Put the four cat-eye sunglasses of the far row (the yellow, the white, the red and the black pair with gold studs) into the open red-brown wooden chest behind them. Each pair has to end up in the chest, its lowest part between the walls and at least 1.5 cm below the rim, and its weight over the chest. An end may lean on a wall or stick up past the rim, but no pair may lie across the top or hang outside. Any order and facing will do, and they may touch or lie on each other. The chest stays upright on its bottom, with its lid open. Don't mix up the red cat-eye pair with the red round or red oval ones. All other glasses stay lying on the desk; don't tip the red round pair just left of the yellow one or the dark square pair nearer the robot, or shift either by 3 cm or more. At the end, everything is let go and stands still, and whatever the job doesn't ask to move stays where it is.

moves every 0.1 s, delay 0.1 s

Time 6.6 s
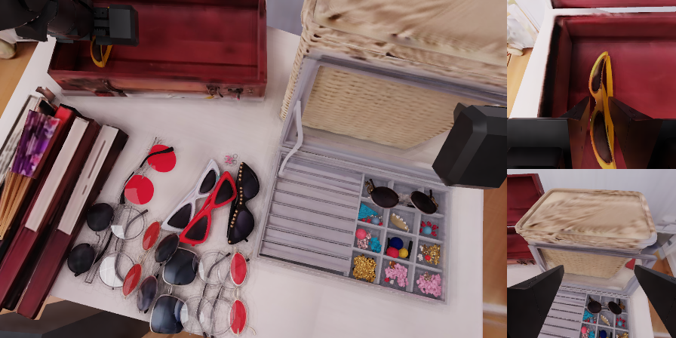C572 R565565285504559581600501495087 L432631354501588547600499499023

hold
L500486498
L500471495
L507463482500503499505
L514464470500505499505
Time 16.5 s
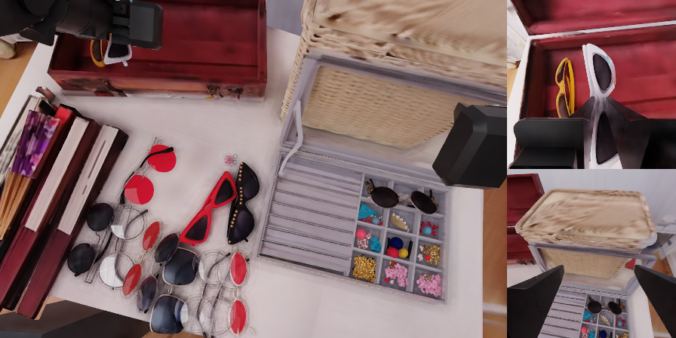C572 R565565285504559581600501495087 L446617347507585552599499489010

L495538515494499500490
L498537506495500500490
L501528501497500500504
L501521501
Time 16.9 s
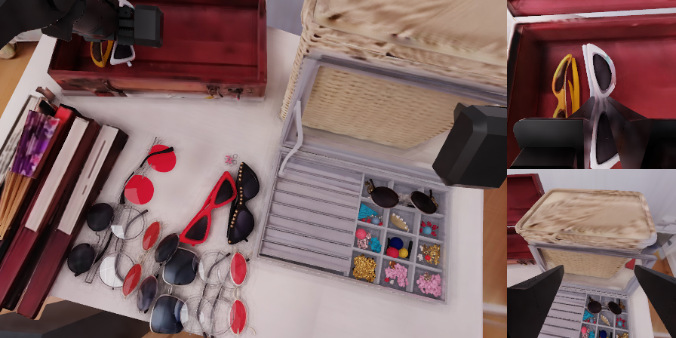C572 R565565285504559581600501495087 L444630353505589546600498493010

L500511500500500500517
L500504500500500500517
L500500500500500500511
hold
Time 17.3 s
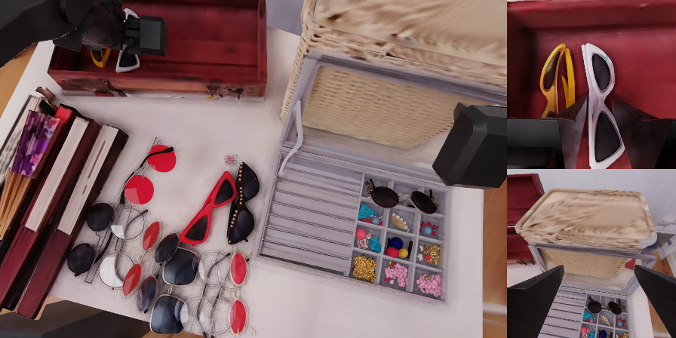C572 R565565285504559581600501495087 L444635353505589546600498492028

hold
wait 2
L500485498501500500500
L500469496502500500500
L504458486503501500505
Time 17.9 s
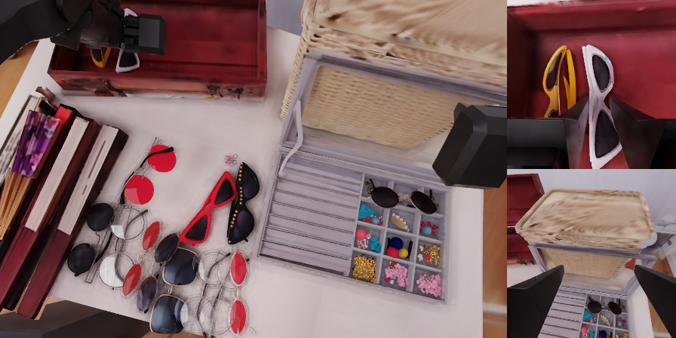C572 R565565285504559581600501495087 L444631352505589546600498492025

L508454477503502500505
L519472458500506501505
L526489444499509501500
L530501438498510501505
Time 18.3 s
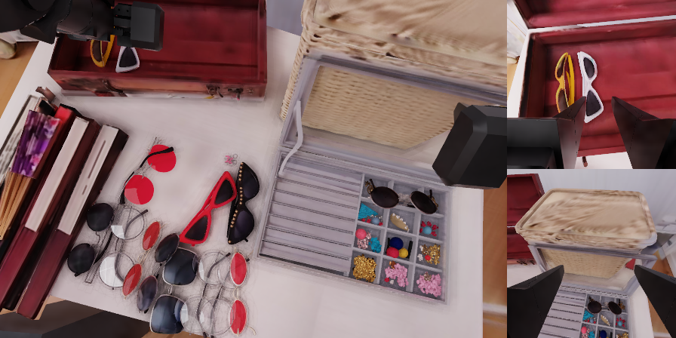C572 R565565285504559581600501495087 L449616341507588548599499487032

L530502438498509500500
L529504439499509500500
L530506439500510499500
L530509439501510499500
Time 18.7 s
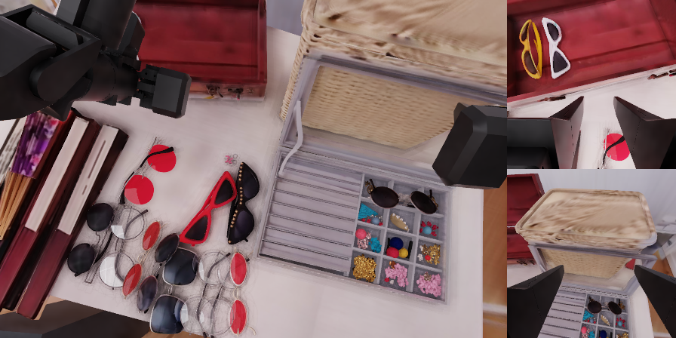C572 R565565285504559581600501495087 L461617316513588545596499474036

L530512439502510499500
L529513439502509499500
L529513439502509499500
L529512440502509499500
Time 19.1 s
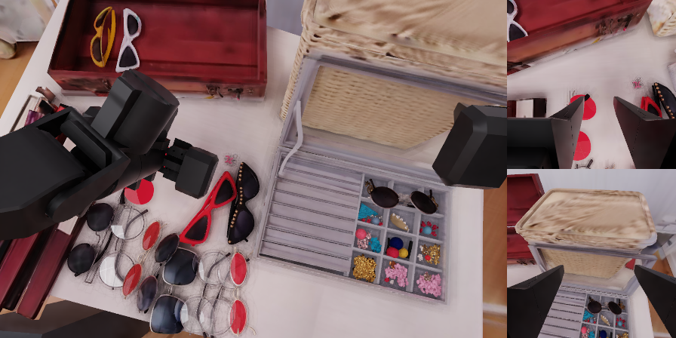C572 R565565285504559581600501495087 L473621292520587545592499460036

L528513442502509499500
L522510454502507499500
L516507467501505499500
L507503485
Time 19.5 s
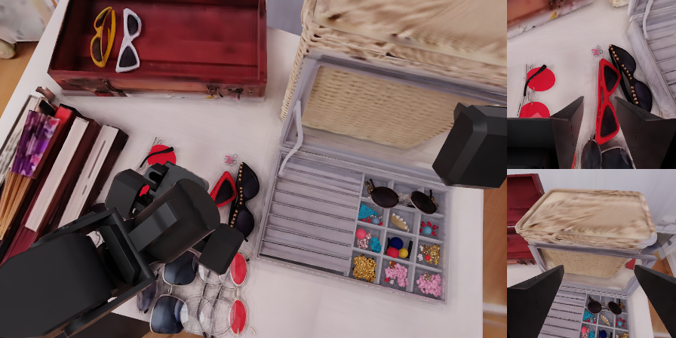C572 R565565285504559581600501495087 L483625272526585545587499450036

L502501494
hold
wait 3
L503512506
L507523510501501500500
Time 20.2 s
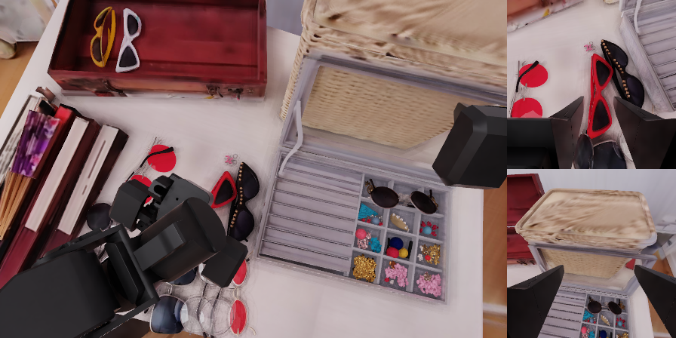C572 R565565285504559581600501495087 L485626269527585545586499449036

L505526509
L504520505
L502517504
L502516504
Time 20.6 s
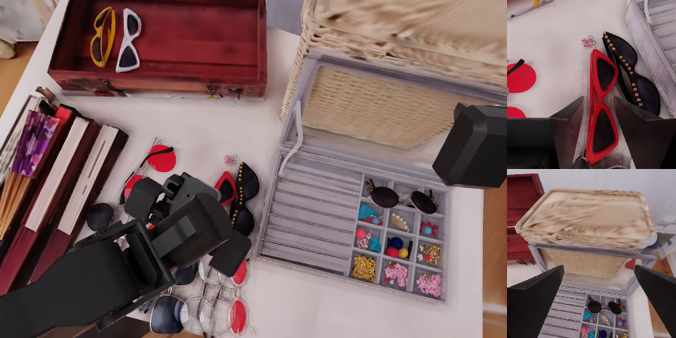C572 R565565285504559581600501495087 L486634272527585546586500449036

L501510502500500500470
L500504500500500500470
L500501499500501500485
hold
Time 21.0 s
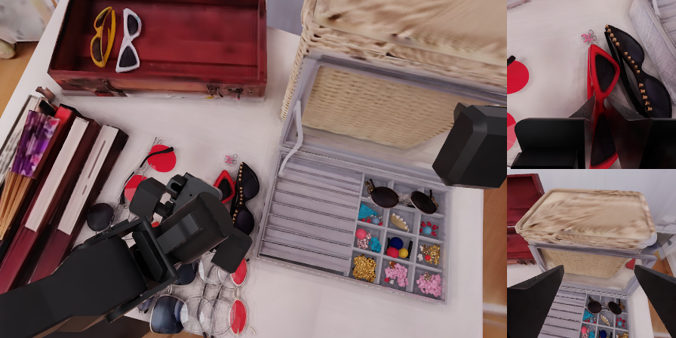C572 R565565285504559581600501495087 L487638273528584546586499449009

hold
hold
L500487503
L502473506
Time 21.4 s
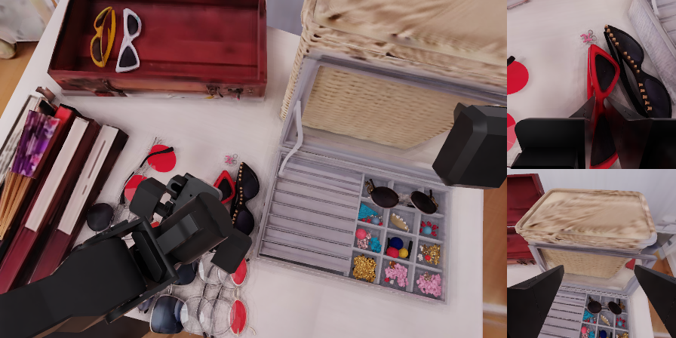C572 R565565285504559581600501495087 L487637273528585545586500449009

L493458517500495500500
L484451525500490500500
L481458525500489500500
L483468522500489499500
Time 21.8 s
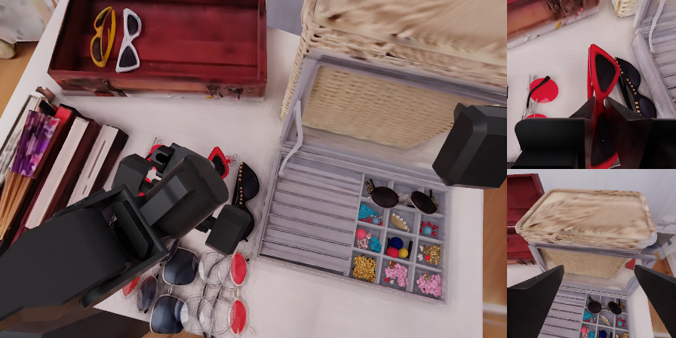C572 R565565285504559581600501495087 L483622280524585547590500455009

L491484511500494499500
L497493504
hold
hold
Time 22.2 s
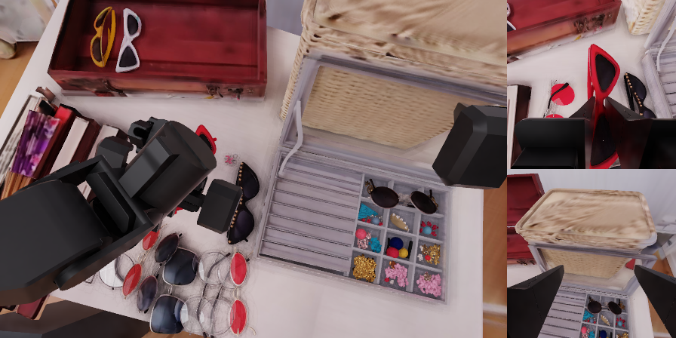C572 R565565285504559581600501495087 L480616284520585549593499463009

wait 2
L495499514501498500500
L491498528501496500500
L484498545502493500500
L481498555502491500500
